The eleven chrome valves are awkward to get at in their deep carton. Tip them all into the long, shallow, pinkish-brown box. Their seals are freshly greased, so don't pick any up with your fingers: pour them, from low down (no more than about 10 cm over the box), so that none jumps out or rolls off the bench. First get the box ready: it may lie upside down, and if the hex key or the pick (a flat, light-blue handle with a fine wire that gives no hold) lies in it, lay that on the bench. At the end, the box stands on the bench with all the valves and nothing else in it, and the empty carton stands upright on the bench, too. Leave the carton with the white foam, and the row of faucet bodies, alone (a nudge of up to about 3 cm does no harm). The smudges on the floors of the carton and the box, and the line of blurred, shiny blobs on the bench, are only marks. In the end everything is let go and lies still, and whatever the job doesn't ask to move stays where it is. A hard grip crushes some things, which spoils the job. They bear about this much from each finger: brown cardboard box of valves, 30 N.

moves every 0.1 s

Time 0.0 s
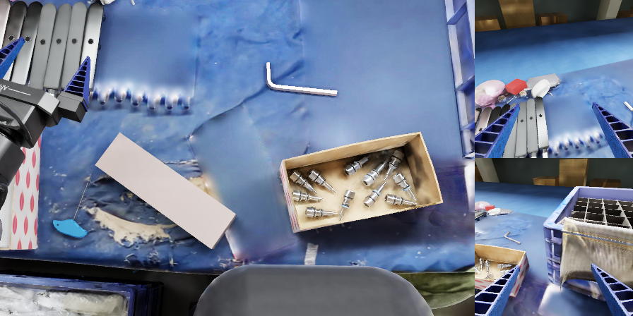C578 R607660274465528590593500536104e600613157 L430659326531526591595498468104e397667204

R496500500500499501500e500502500
R486501500501497503500e499509498
R472502499501493506500e498520497
R459504498501490509500e497529498
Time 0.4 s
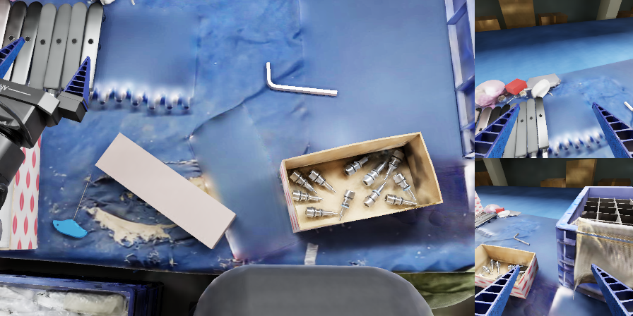C578 R599661273457525587590506543104e599618157 L430659326531526591595498468104e397667204

R448504498501487511500e497537499
R439505497500484512500e496545503
R434506497500483512500e495551507
R431507496499481510500e494554512
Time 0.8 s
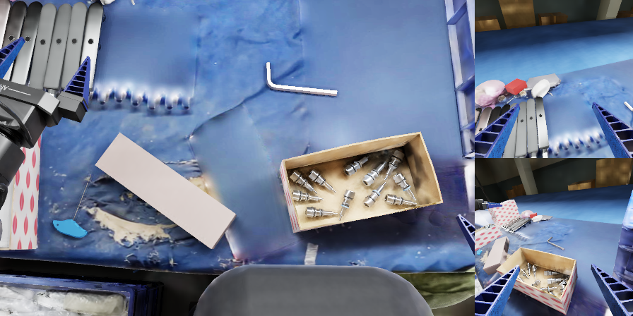C578 R573665271435518574576521562104e597637159 L430659326531526591595498468104e397667204

R430508495497480508500e493555519
R432508496496481506500e491555525
R436509497496482504500e490553530
R442508498497483501500e489548534
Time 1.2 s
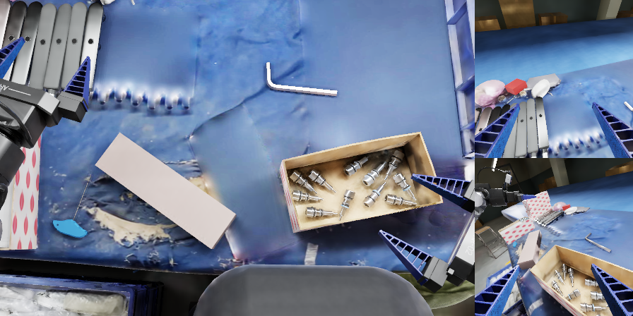C578 R546670268417518552555531578104e593659169 L430659326531526591595498468104e397667204

R449507500497485499500e488543537
R456506502497488497500e488536537
R464504504497491496500e489529534
R472502504498493497500e490522529
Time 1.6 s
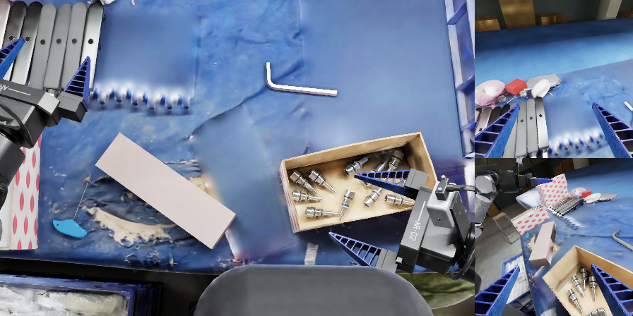C578 R529673269411525537544533583104e589673182 L430659326531526591595498468104e397667204

R480500504499496498500e491515522
R488500502500498498500e494509513
R495499500e498503506
hold
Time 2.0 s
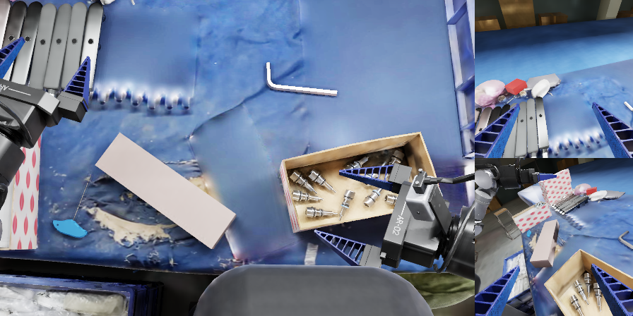C578 R525673270410527535543533584104e586676188 L430659326531526591595498468104e397667204

hold
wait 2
R498500501499499501500e500501503
R493501503498499501500e500504508
R485502506496498502500e498506515
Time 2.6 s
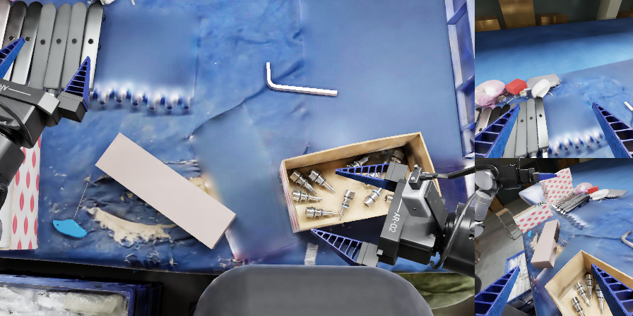C578 R523673271410527533541535584104e586677190 L430659326531526591595498468104e397667204

R477502508495496503500e497509523
R470502510493495503500e496510531
R463502510492494502500e494511537
R456502508491493500500e492510543
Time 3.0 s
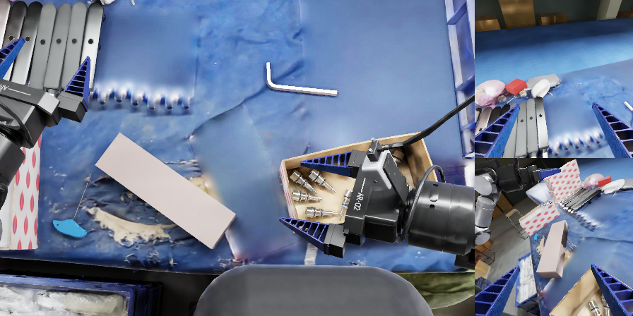C578 R510675275407528524535546582104e584681204 L430659326531526591595498468104e397667204

R450502505491492498500e490507548
R446503502491491496500e488504551
R444505498491491493500e486500554
R444508494493491490500e484496555
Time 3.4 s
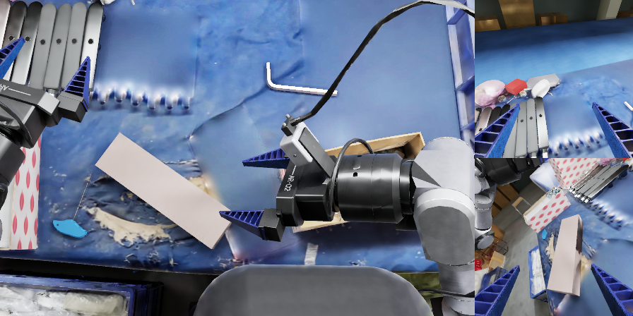C578 R488677276408538509531555578104e578682225 L430659326531526591595498468104e397667204

R446511491495492488500e482491554
R450514489498494485500e480486553
R455517489501495483500e479482551
R461520489503497483500e478478548
